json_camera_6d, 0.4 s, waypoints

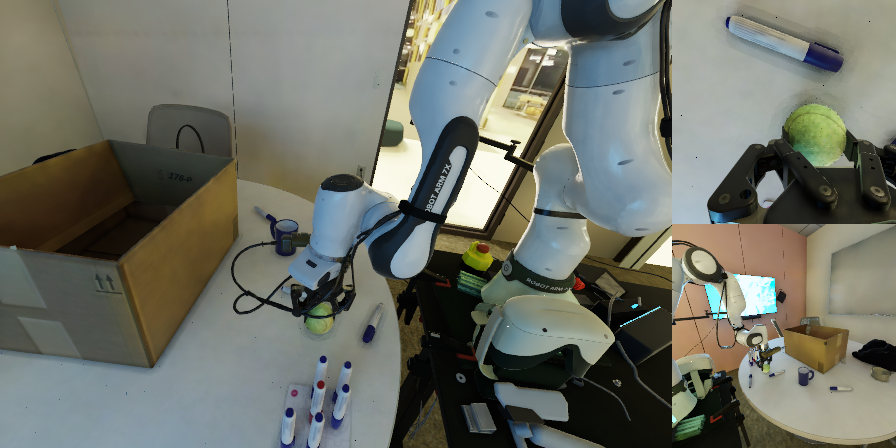R -39 217 629, -13 84 53, 98 5 17, 60. Camera 553, 14 -84 -53
{"arm": {"position": [-0.039, 0.217, 0.629], "rotation": [-0.112, -0.542, 0.833, 0.984, 0.053, 0.167], "gripper": 0.060}}

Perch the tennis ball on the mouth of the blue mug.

{"arm": {"position": [-0.068, 0.108, 0.672], "rotation": [0.268, -0.483, 0.834, 0.955, 0.250, -0.162], "gripper": 0.020}}
